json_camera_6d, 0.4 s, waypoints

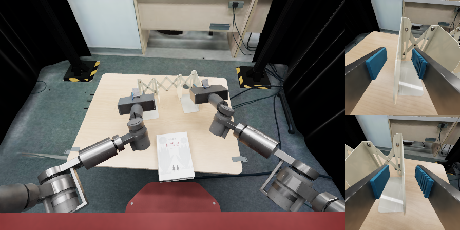R 135 -144 819, -16 -43 89, 98 -15 10, 45. L -164 -99 789, -16 -43 89, 98 -15 10, 44. Base. Head 0 56. Camera 748, 0 -55 -83
{"right": {"position": [0.135, -0.144, 0.819], "rotation": [-0.091, -0.889, -0.448, 0.983, -0.152, 0.102], "gripper": 0.045}, "left": {"position": [-0.164, -0.099, 0.789], "rotation": [-0.089, -0.891, -0.446, 0.984, -0.149, 0.102], "gripper": 0.044}, "base": [0.000, 0.000, 0.000], "head": [0.000, 0.975]}

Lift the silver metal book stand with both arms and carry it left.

{"right": {"position": [0.137, -0.147, 0.828], "rotation": [-0.087, -0.891, -0.445, 0.985, -0.145, 0.098], "gripper": 0.043}, "left": {"position": [-0.167, -0.102, 0.798], "rotation": [-0.087, -0.891, -0.445, 0.983, -0.148, 0.105], "gripper": 0.043}, "base": [0.000, 0.000, 0.000], "head": [0.000, 0.975]}
